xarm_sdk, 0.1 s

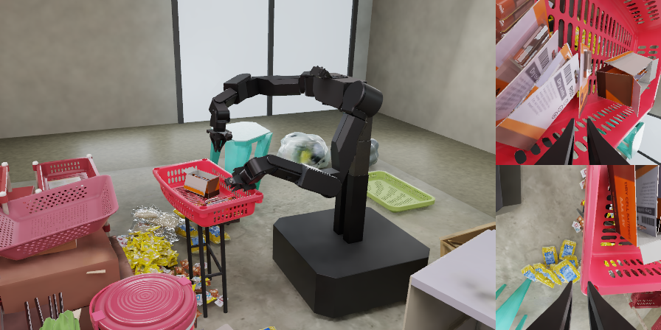R 492 -215 153, 11 -2 -99, 97 21 11, 15. L 511 91 80, 37 -61 -70, 23 -67 70, 13. Camera 1013 1695 797, -31 -89 -34, -94 33 0
right.set_servo_cartesian([491.8, -215.1, 152.9, 173.9, 2.3, 102.2])
right.set_gripper_position(131)
left.set_servo_cartesian([511.1, 91.1, 80.3, 135.0, -6.2, 25.2])
left.set_gripper_position(108)

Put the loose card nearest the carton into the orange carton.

right.set_servo_cartesian([491.9, -215.0, 153.1, 173.9, 2.3, 102.2])
right.set_gripper_position(137)
left.set_servo_cartesian([516.3, 86.7, 75.5, 136.2, -6.3, 23.7])
left.set_gripper_position(113)
